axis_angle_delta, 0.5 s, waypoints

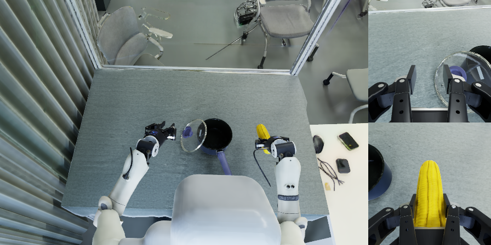R 493 -303 166, 58 4 -81, 15 -99 6, 46. L 542 122 189, 78 -32 -54, -31 -94 12, 42. Camera -16 34 1227, 48 2 -88, 3 -100 0

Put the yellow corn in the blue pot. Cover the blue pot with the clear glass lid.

right gripper: 0.1
left position: -1.0 -3.8 -5.9; rotation: -0.98 0.08 0.20 34.9; gripper: 8.6
